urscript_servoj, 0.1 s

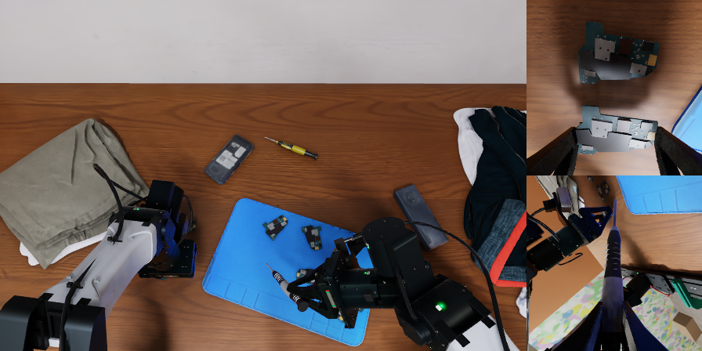R joints 31 56 38 -29 -44 87, 164 -16 190, 8 84 -53, -58 -40 -71, 15. L joints -6 89 48 -48 0 -7, 240 221 38, 1 1 -100, 0 -100 -1, 58. Camera 23 35 837, 48 1 -88, 1 -100 0
servoj([0.5339, 0.9844, 0.6681, -0.5002, -0.7617, 1.5160]) # right
rq_move(215) # right
servoj([-0.1134, 1.5582, 0.8317, -0.8376, 0.0013, -0.1152]) # left
rq_move(100) # left

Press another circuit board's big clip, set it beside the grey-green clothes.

rq_move(255) # right
servoj([-0.1160, 1.5918, 0.7881, -0.7930, 0.0111, -0.1011]) # left
rq_move(129) # left
